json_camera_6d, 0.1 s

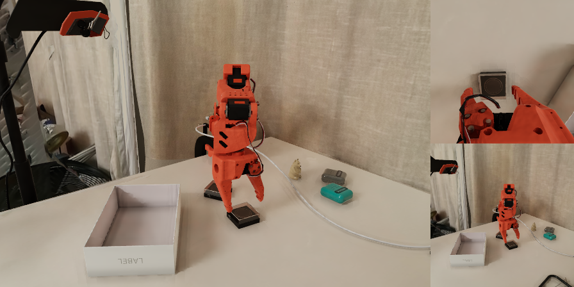R 37 97 516, -1 95 32, -90 13 -42, 51. Camera 314, 1 -93 -36
{"arm": {"position": [0.037, 0.097, 0.516], "rotation": [0.437, 0.290, -0.851, -0.899, 0.131, -0.417], "gripper": 0.051}}

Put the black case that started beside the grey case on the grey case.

{"arm": {"position": [0.038, 0.103, 0.522], "rotation": [0.437, 0.293, -0.850, -0.899, 0.132, -0.417], "gripper": 0.053}}
